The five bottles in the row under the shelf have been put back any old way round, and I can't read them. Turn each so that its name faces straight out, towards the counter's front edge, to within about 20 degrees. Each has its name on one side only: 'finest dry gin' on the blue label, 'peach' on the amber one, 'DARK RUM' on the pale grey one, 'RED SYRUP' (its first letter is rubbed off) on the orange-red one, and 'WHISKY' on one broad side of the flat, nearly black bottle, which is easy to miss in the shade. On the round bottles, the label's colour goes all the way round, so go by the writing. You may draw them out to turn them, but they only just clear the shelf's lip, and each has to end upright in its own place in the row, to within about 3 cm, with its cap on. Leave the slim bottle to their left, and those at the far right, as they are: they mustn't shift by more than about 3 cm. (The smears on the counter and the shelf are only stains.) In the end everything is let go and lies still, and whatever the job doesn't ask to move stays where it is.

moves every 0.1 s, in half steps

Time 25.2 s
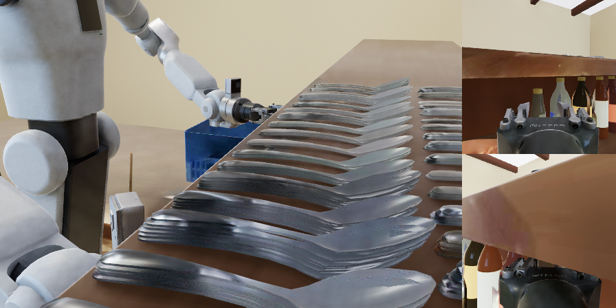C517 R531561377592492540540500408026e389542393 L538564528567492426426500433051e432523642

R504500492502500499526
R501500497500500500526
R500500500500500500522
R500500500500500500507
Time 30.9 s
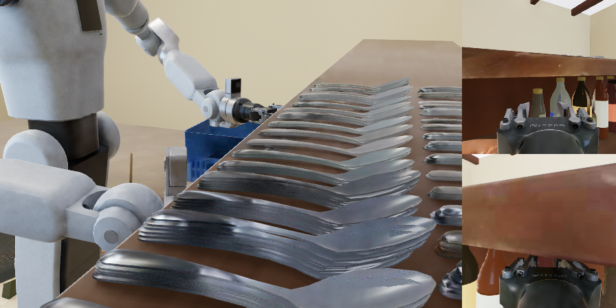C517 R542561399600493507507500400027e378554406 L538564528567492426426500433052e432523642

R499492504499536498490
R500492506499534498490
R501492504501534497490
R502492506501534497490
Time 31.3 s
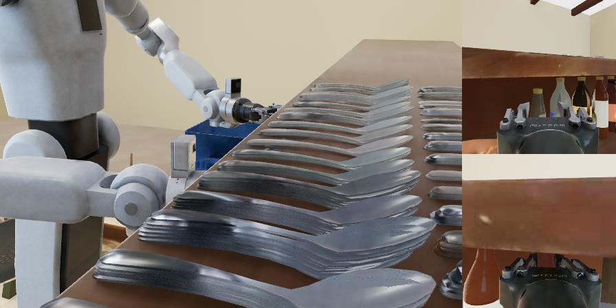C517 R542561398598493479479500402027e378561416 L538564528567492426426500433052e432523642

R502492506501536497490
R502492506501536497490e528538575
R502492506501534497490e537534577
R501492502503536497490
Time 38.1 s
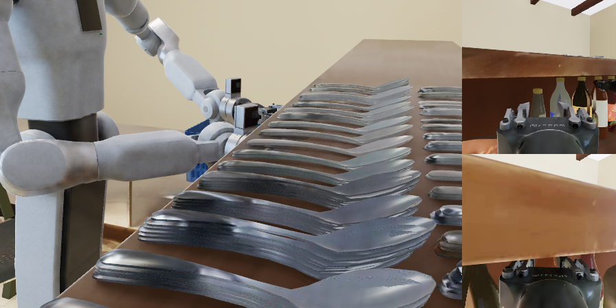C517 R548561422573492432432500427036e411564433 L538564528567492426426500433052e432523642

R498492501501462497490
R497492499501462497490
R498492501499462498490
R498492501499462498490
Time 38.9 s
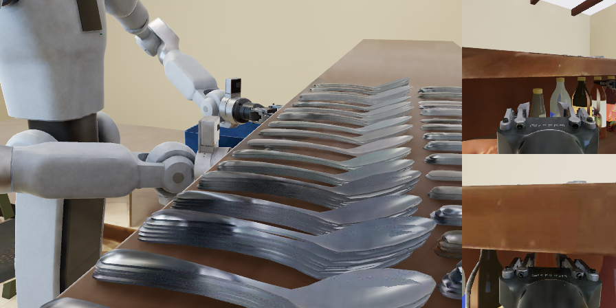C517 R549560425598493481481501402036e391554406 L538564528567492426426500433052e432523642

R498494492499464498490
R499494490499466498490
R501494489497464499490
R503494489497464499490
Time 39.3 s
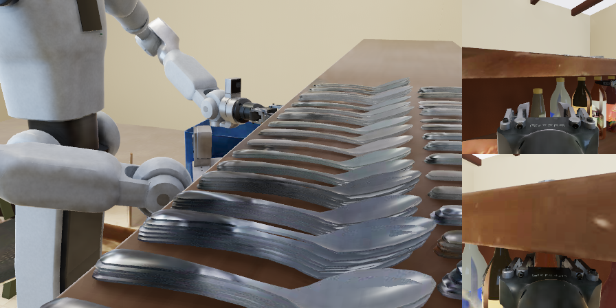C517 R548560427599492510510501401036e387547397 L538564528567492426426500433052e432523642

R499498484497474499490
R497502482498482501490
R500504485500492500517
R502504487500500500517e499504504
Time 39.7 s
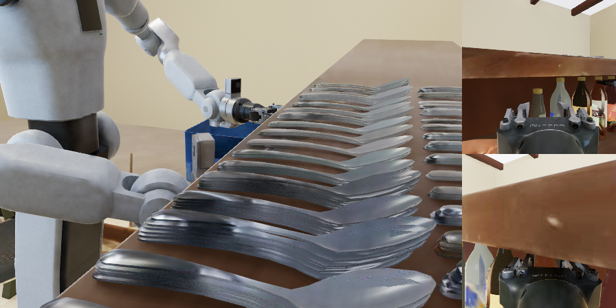C517 R548560426596492525525501403042e388543394 L538564528567492426426500433052e432523642

R504502492500510500515
R505498496500518500505
R503500503500526500500
R501500504502534499500
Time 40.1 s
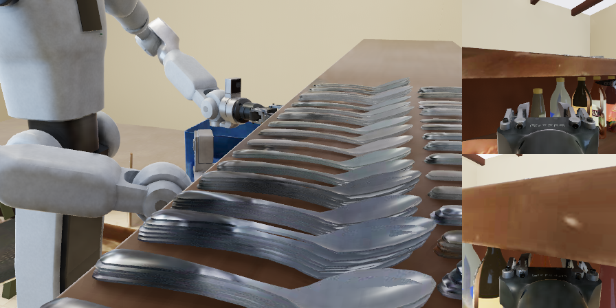C517 R549560423599492508508499400051e387547398 L538564528567492426426500433052e432523642

R497500509503536501500
R497500509503536501500
R499498509502536499500e512552563
R499500509502538499500e519554574
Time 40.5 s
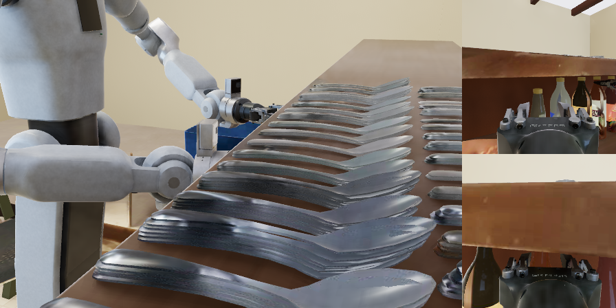C517 R549560423598492480480499402051e389555408 L538564528567492426426500433052e432523642

R499500503504538499500
R499500503504538499500
R499504504502538499500
R502506506503536501500
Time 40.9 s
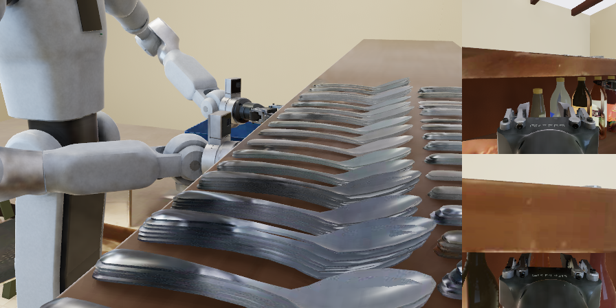C517 R548560422588491453452500412051e396563422 L538564528567492426426500433052e432523642

R503504503503530501460
R503502503500522500460
R502504499500510500460
R502504499501502502466
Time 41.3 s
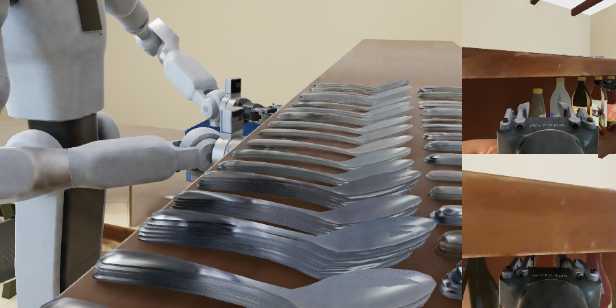C517 R548560422581491442442500419035e402566430 L538564528567492426426500433052e432523642

R500500500501492502466
R500496500501484502466
R499496498500474500490
R499496498502464499490
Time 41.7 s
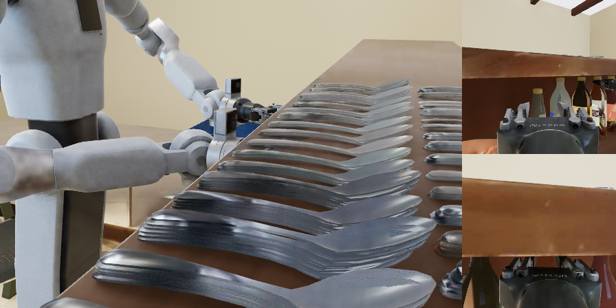C517 R549560424589492456456501410035e397563422 L538564528567492426426500433052e432523642

R496496495500462500490
R494496495499464498490
R497496497499462498490
R499496496498462501490
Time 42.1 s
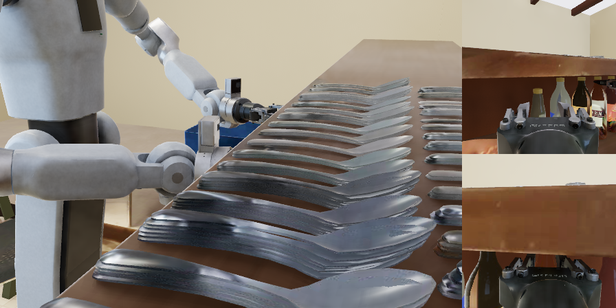C517 R549560425598492484484501401035e389556408 L538564528567492426426500433052e432523642

R498498494498464501490e475466455
R498498494500464500490e482470464
R500498492500464500490
R500498492497462499490
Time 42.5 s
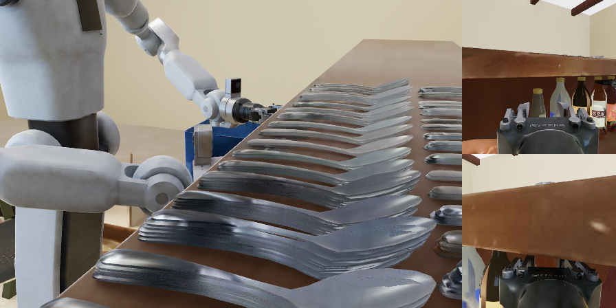C517 R549560426599492509509501400035e386550400 L538564528567492426426500433052e432523642

R499502490497472499490
R498506486498484501490
R497506490500492500490
R499506490500498500518
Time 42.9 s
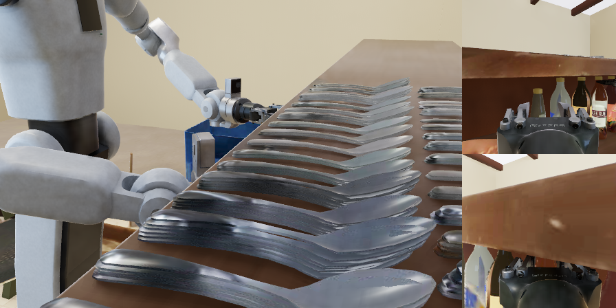C517 R548560426596491525525501403035e387546397 L538564528567492426426500433052e432523642

R500506492499500503518
R500506494499500503516
R501500497500500500505
hold
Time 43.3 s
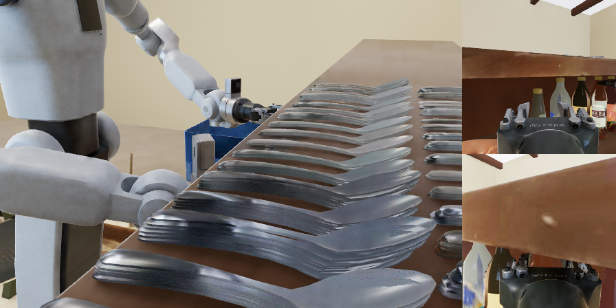C517 R548561425597492525525500403051e387546397 L538564528567492426426500433052e432523642

hold
hold
hold
R500500500500508500500
R499500498500516500500
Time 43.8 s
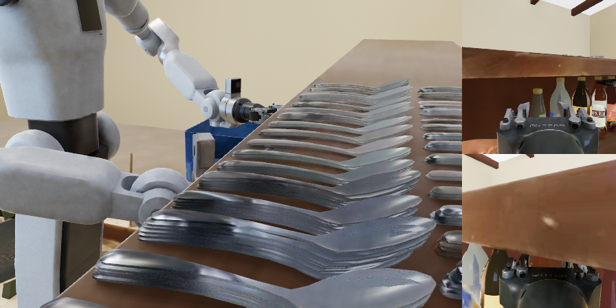C517 R548560424598492520520500402051e387547398 L538564528567492426426500433052e432523642

R497502505500524500500
R499502504500530500500
R499502509502532499500
R499502509502534499500
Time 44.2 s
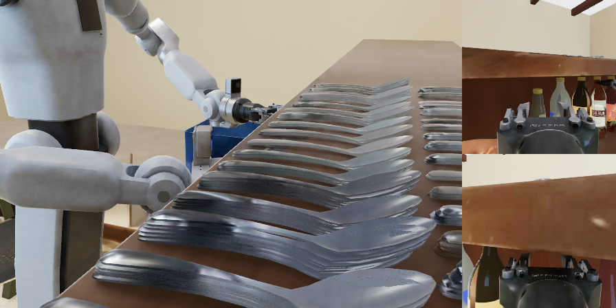C517 R549560423600491497497500400051e386552403 L538564528567492426426500433052e432523642

R499502511503534501500
R501502510503532501500
R500500508502532499500e520546571
R500502506502534499500e525546578
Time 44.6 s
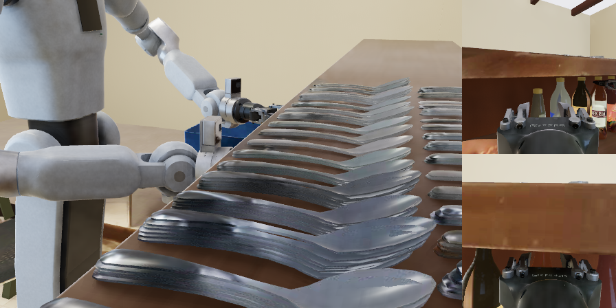C517 R549560423596492472471500404051e390560415 L538564528567492426426500433052e432523642

R499502504502536499500
R501502504500534500500
R504504505503534501500
R503502503502534499500
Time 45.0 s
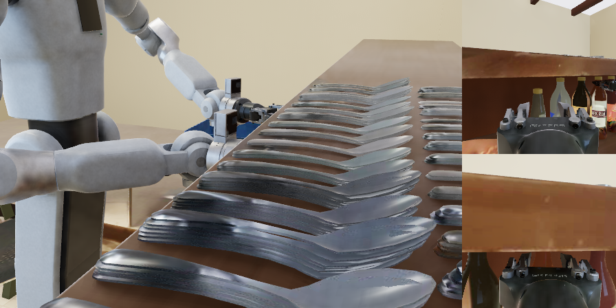C517 R549560423584492447447500415051e398566430 L538564528567492426426500433052e432523642

R504500505500526500460
R503506503501518502460
R501502497500510500460e523496505
R502502499500504500465e512494492
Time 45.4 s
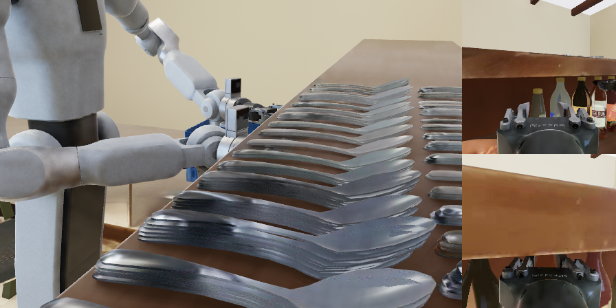C517 R549560423578492438438501422036e404567437 L538564528567492426426500433052e432523642

R502498499500492500465
R500494500500484500465
R497494499500474500490
R498494501500466500490
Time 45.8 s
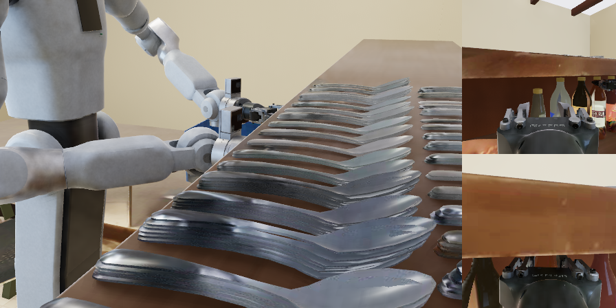C517 R550560425587493450450501413036e399565428 L538564528567492426426500433052e432523642

R496494495497466499490
R494494494497466499490
R495494491497466499490
R494494487497466499490
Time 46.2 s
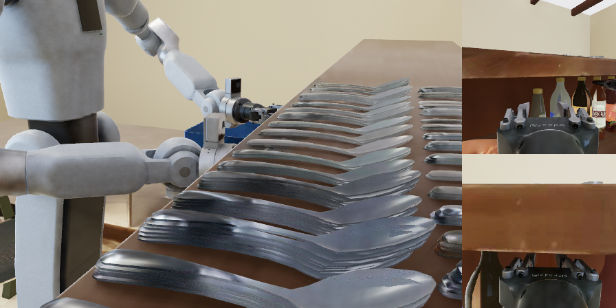C517 R550560426597492476476501403036e391559414 L538564528567492426426500433052e432523642

R496496487498466501490
R495496485498468501490
R497496484497468499490
R499496484497468499490
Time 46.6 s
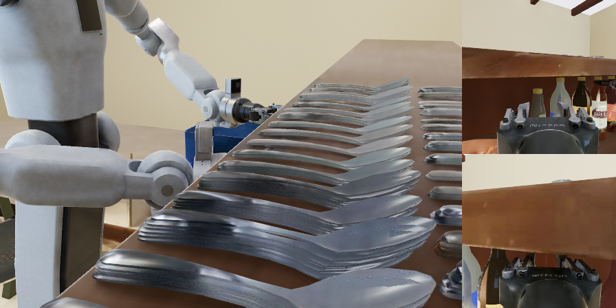C517 R549560427600492503503501400036e387552403 L538564528567492426426500433052e432523642

R498496482497468499490
R501496483497468499490e503478476
R501496483498468501490e514482483
R501496483500468500490
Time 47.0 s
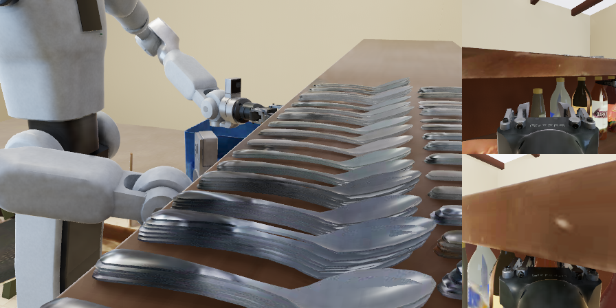C517 R548560428595492530530501405036e388547398 L538564528567492426426500433052e432523642

R501500483497476499490
R500504481497486499490
R500504485500492500490
R500504487500498500517
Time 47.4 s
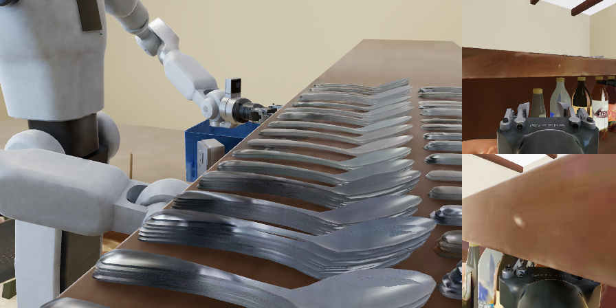C517 R548560427591492540540501409036e391545396 L538564528567492426426500433052e432523642

R501504489498502501517
R500506494498502501514
R499504498500500500505
R499502498
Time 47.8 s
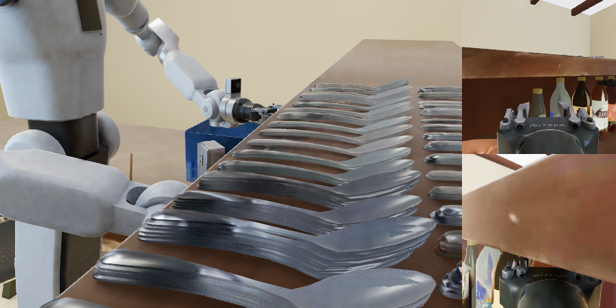C517 R548561426591492540540501408051e391545396 L538564528567492426426500433052e432523642

hold
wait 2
R479502494500506500500
R458502488500514500500
R448506516498520501500
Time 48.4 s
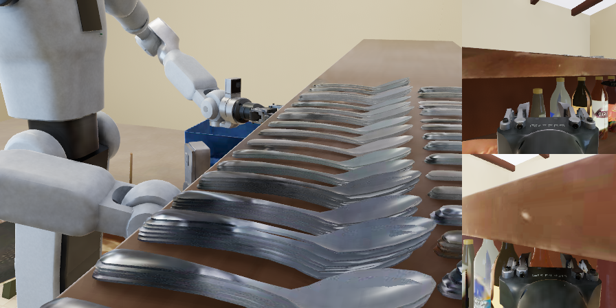C517 R543562423595492532532500405051e385545396 L538564528567492426426500433052e432523642

R450504547500526500500
R468500573502526499500
R489500577502526499500
R502494575502526499500e500558565
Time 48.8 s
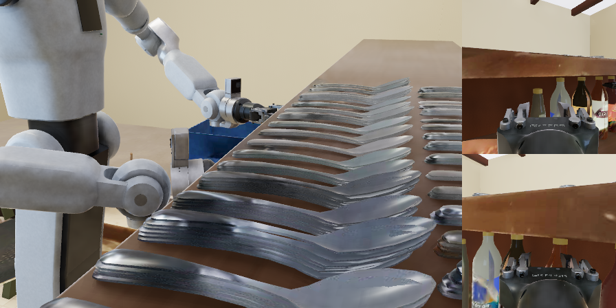C517 R539562434599492510510499401051e378551402 L538564528567492426426500433052e432523642

R507498569502526499500e507562575
R509494556504528499500
R510498551504528499500
R509498549504528499500
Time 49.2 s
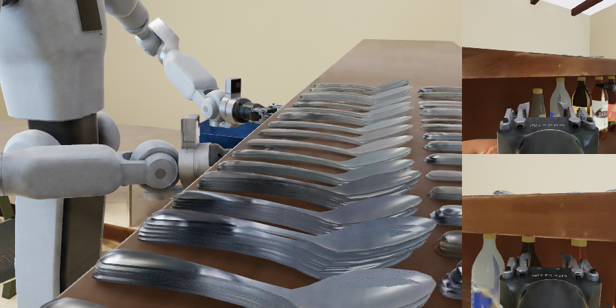C517 R541561444599491488488500401051e382562418 L538564528567492426426500433052e432523642

R511502547503528501500
R511504541503528501500
R509502537502528499500
R510502532500528500500
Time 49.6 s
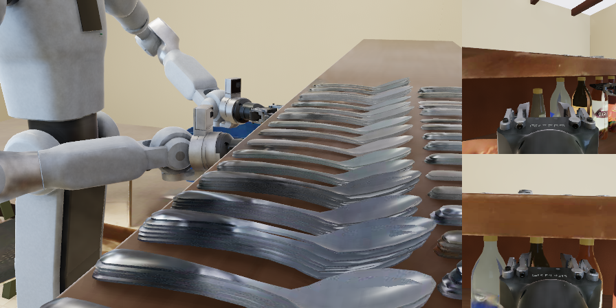C517 R543562450594491466466500406051e389569434 L538564528567492426426500433052e432523642

R511504530501526502500
R509502520503516501500
R507500517502514499500e539498517
R505502509498518501500e547494510
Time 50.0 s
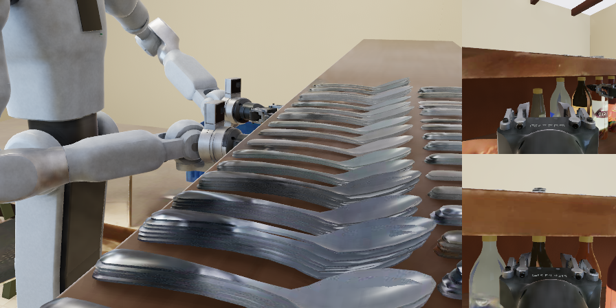C517 R544562453588492453452501412051e397571444 L538564528567492426426500433052e432523642

R509498520498514501500
R507500515500508500500
R506500513500508500500e533492498
R505500509500510500500e540490494
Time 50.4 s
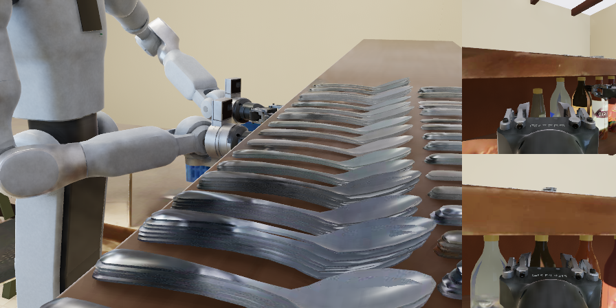C517 R544562455583493445445501416051e404570446 L538564528567492426426500433052e432523642

R509494516497506499500
R506500511
R502500506
Re511496494
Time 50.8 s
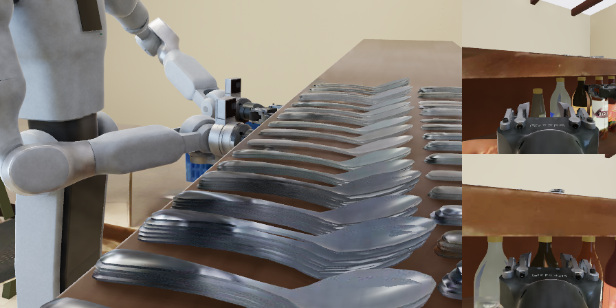C517 R545562457582492444444500417051e407569447 L538564528567492426426500433052e432523642

Re511496494
hold
hold
hold
R508500493500504500500
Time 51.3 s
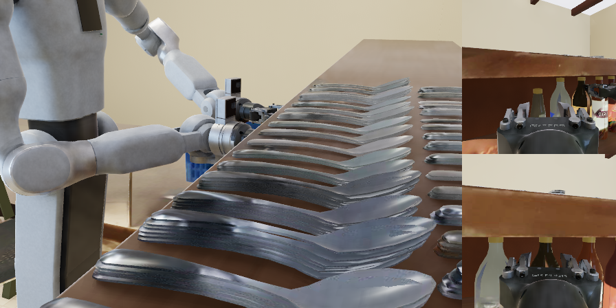C517 R545562457582492443443500418051e408569447 L538564528567492426426500433052e432523642

R515498487500506500500
R524496484500508500500
R527496479500512500500
R528496481502512499500e547484508
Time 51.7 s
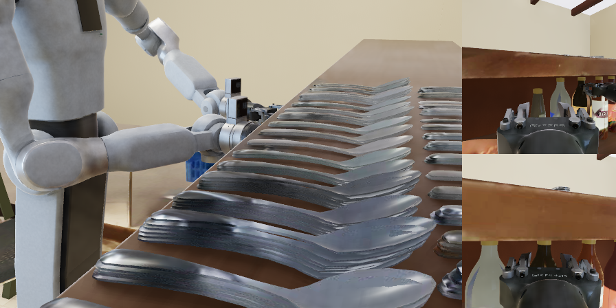C517 R550562453578492438438500422051e413567449 L538564528567492426426500433052e432523642

R526498483502512499500e545482505
R523494486498510501500
R520498491498510501500
R519500488500512500500
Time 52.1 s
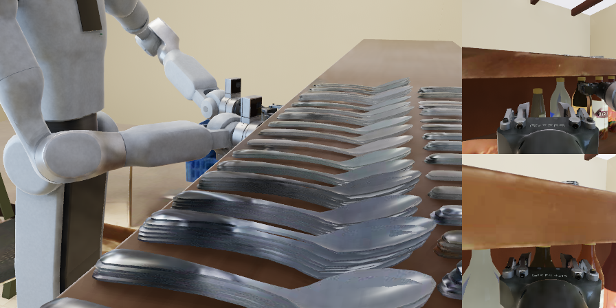C517 R554562449572493431431501427051e422563450 L538564528567492426426500433052e432523642

R520494491500510500500
R519490494497508499460
R518492497497506499460
R510496499498502501460
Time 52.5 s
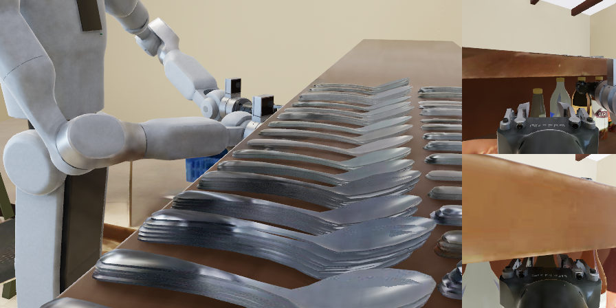C517 R557561447568493427427501431039e432557446 L538564528567492426426500433052e432523642

R504496501498500501461
R503492501498492501461
R503488501500484500461
R501488502499472498490e450518449
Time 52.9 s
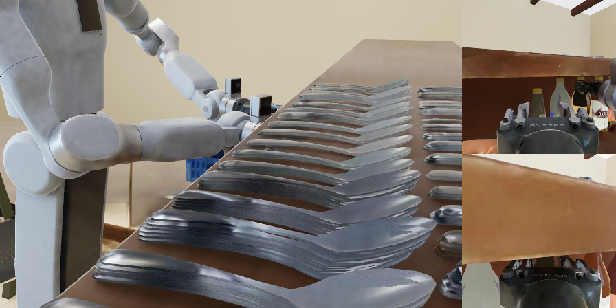C517 R558561448575493434434500425039e429558440 L538564528567492426426500433052e432523642

R502490506499464498490e440516435
R497490499501464497490
R499488498501464497490
R499488503499462498490
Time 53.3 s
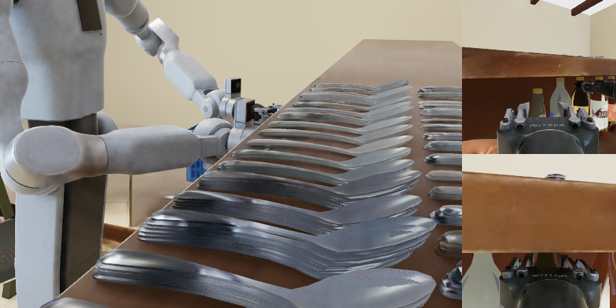C517 R558561449590493457457500410039e418558425 L538564528567492426426500433052e432523642

R499490504499462498490
R499490503501464497490
R501490502501464497490
R501488504499462498490
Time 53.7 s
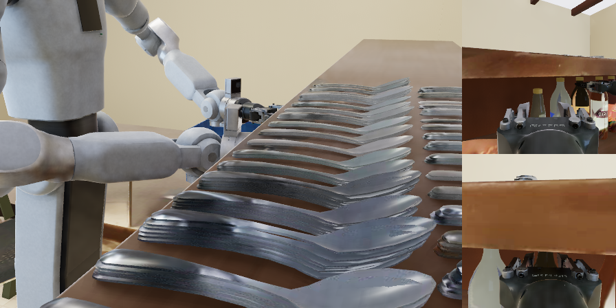C517 R559561450598493484484501401039e410553410 L538564528567492426426500433052e432523642

R501490502499462498490e465472448
R500490500499464498490e469474455
R500490494499466498490
R499494490499472496490
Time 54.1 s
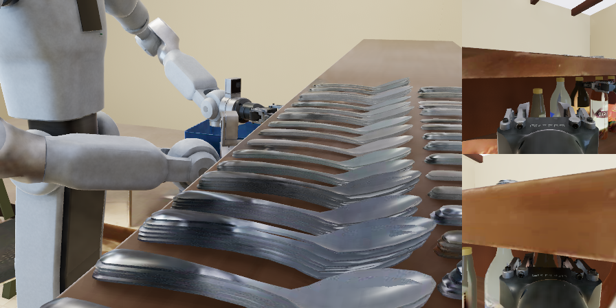C517 R558561453599493509509501400039e405547401 L538564528567492426426500433052e432523642

R498498486499482496490
R501500489499492498514
R503500491498500501514
R506498492500510500512
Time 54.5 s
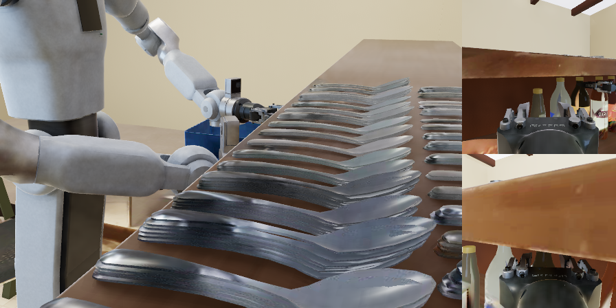C517 R558561451598492516516500401050e404545399 L538564528567492426426500433052e432523642

R507496496500516500500
R504500505503524501500
R501500502503532501500
R498502507502534499500e511548562
